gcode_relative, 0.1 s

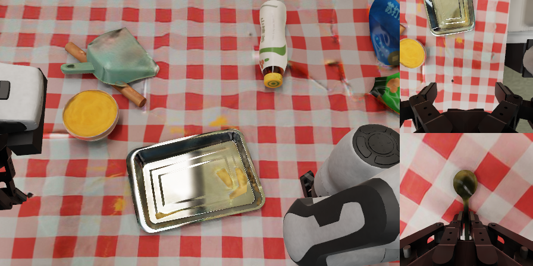R 311 -220 20, 0 0 -100, -87 -50 0, 9. L 329 253 311, -1 -3 -100, -100 -2 1, 85. Camera 110 26 855, 42 -3 -91, -7 -100 0

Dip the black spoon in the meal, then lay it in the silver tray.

T1 G91 G1 X0.0 Y0.0 Z0.0 A0.0 B0.0 C0.0 S0.0
